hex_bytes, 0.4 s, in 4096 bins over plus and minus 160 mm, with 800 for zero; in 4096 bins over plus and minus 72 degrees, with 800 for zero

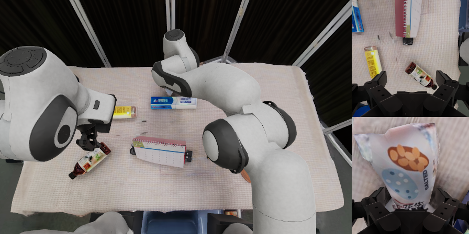R -7 849 527, 1 100 0, 35 0 -94, 85. L -233 555 177, -1 100 -2, -8 -2 -100, 85. Camera 860, -1 93 37, 100 1 0

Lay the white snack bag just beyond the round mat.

7ED8197F47E87EA800005800800800800800800000
